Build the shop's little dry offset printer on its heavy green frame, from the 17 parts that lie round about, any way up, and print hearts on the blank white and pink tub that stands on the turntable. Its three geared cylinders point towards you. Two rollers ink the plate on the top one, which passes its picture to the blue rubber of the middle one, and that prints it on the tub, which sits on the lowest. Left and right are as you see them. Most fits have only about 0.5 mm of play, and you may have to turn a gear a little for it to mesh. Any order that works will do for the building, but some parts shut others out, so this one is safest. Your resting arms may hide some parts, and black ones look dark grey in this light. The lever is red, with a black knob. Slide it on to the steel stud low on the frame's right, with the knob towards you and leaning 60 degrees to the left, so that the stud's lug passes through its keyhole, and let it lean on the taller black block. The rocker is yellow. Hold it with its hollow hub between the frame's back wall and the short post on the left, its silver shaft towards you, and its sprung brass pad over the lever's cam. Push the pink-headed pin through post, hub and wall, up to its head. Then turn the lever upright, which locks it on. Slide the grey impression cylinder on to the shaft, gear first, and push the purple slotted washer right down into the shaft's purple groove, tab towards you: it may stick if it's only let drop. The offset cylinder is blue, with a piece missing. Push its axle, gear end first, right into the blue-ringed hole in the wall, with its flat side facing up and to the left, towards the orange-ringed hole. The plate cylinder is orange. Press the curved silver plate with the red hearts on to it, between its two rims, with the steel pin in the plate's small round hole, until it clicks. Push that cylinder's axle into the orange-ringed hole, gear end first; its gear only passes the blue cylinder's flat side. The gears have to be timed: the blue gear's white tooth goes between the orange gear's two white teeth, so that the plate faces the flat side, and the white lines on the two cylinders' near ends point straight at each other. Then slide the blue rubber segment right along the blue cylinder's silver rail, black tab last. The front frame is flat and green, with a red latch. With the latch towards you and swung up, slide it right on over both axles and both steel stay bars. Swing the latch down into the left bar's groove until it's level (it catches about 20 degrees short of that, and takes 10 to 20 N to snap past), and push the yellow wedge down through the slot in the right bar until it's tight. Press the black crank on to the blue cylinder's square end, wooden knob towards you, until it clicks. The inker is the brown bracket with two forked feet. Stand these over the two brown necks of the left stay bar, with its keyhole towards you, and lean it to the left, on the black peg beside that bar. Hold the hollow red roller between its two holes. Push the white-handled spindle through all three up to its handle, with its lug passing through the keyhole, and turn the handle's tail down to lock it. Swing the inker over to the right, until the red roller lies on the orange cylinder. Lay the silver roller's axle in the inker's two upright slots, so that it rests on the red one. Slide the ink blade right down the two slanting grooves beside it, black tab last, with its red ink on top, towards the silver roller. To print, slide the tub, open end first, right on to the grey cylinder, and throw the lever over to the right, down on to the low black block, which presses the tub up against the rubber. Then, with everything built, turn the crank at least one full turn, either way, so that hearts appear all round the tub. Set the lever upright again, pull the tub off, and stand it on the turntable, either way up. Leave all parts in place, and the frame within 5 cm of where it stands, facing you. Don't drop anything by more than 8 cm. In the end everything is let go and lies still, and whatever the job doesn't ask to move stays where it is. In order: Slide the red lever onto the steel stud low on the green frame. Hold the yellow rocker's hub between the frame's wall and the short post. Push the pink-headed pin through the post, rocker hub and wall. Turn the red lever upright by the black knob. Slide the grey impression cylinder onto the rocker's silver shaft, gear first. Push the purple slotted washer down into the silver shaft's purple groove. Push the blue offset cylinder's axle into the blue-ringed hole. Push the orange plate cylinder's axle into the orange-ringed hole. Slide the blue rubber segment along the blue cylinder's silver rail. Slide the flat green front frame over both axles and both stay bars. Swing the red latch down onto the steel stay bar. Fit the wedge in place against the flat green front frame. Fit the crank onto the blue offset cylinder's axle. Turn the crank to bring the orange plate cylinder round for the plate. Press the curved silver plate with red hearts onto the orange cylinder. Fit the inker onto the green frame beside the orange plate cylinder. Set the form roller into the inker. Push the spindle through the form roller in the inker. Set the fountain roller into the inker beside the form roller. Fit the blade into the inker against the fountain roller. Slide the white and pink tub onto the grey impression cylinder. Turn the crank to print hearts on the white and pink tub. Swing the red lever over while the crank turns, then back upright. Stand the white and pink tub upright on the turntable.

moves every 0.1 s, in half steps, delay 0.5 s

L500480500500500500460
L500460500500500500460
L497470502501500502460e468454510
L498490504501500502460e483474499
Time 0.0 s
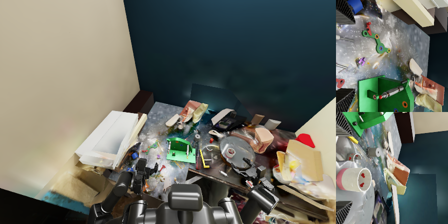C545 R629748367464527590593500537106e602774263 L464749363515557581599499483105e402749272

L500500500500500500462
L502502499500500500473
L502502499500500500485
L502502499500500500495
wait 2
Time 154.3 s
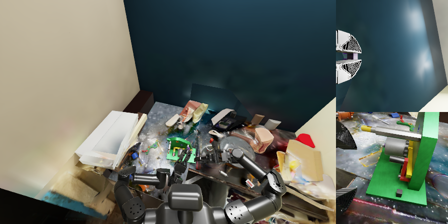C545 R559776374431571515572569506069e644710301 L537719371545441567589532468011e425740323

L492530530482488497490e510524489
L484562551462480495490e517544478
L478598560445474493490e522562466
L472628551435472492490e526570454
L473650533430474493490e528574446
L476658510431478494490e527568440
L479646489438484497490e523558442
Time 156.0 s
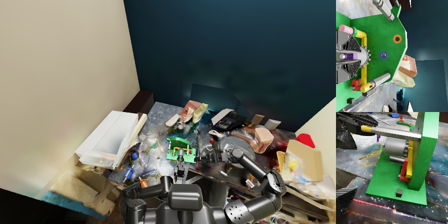C545 R559776374431571515572569506069e644710301 L527772382515519597599506484011e434765303

L501502509e511512487
L502502508e513514483
L499506505
L500506507
L501504509500498500490
L501502509
L500502507e510510489
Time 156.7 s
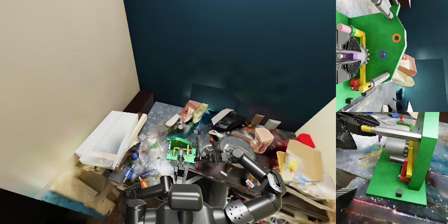C545 R559776374431571515572569506069e644710301 L527772384515518597598505484011e434765302

L500502507e511512487
L500504504
L499504505
L501504506
L500504507
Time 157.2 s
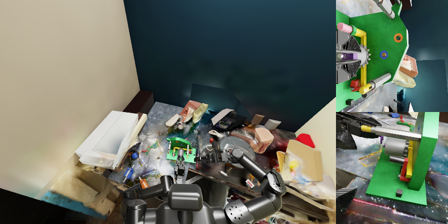C545 R559776374431571515572569506069e644710301 L527773385515518597599505484011e436767301

L501502509
L501500506e509506495
Le508506493
hold
hold
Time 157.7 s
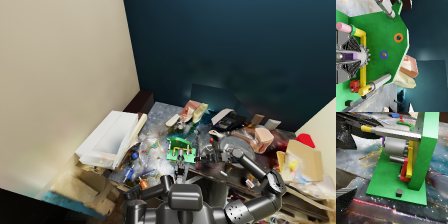C545 R559776374431571515572569506069e644710301 L527774386514519597599505484011e437768299

hold
hold
L500500500
L499500498498498501490
L499504498
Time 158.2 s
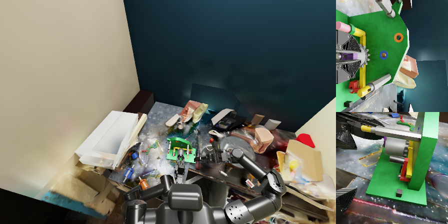C545 R559776374431571515572569506069e644710301 L528774387514518597599505485011e438768299

L500504500
L498506501
L498508501
L498508501e504508488
L500510500e504508488
L499510498
L498508501
L500508500
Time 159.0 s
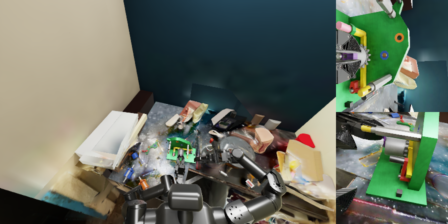C545 R559776374431571515572569506069e644710301 L527774387513519597599506485011e438769298

L500508500
L499510498
L499510498
L500510500
L500510500
